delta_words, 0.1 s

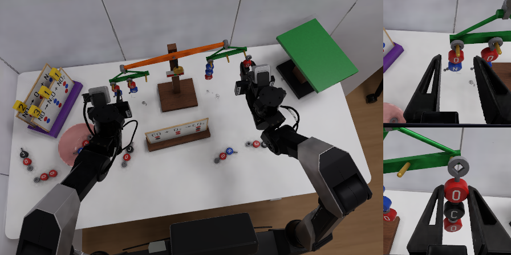R 162 717 431, -16 14 98, 99 -2 17, 23. L -228 726 343, -16 37 92, 98 -1 18, 38. Camera 944, 0 95 32, 100 0 0

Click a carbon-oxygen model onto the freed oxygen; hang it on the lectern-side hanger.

R left 3 down 7 away 8 tipnear 1 ccw 1 close 23 L right 0 close 1
